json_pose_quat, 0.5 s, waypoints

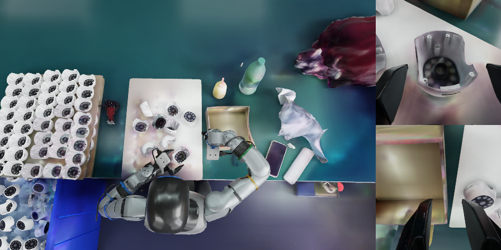R 285 -138 134, 28 0 -96, 1 100 0, 30. L 203 14 44, 49 -76 -42, -81 -58 9, 81. Camera 42 -46 1087, 29 1 -96, 1 -100 -1
{"right": {"position": [0.285, -0.138, 0.134], "rotation": [0.142, 0.006, 0.990, -0.001], "gripper": 0.030}, "left": {"position": [0.203, 0.014, 0.044], "rotation": [0.281, 0.761, -0.364, 0.457], "gripper": 0.081}}

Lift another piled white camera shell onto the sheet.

{"left": {"position": [0.189, 0.046, 0.070], "rotation": [0.273, 0.768, -0.353, 0.458], "gripper": 0.082}}
